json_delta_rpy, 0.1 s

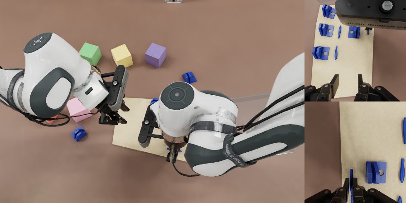R 270 -6 34, -2 -1 -100, 98 -20 -2, 7. L 346 159 120, -5 -39 -92, -99 12 1, 36. Camera 2 13 876, 46 7 -88, 5 -100 -5

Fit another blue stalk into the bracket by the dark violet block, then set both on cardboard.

{"right": {"position": {"x": -0.4, "y": -0.8, "z": -1.1}, "grip": 0.00}, "left": {"position": {"x": 0.0, "y": 0.1, "z": 0.5}, "grip": 0.41}}
